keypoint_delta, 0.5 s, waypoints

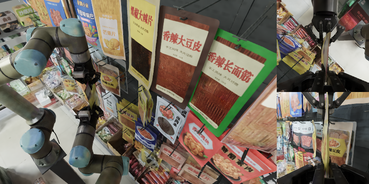R -232 652 519, -5 15 99, 100 0 5, 7. L -234 561 552, 0 100 0, -100 0 -5, 2. Camera 1816, 0 73 68, 100 -1 0

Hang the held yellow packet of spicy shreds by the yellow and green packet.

R500500500506500500492500500 L500500500460500498540501502
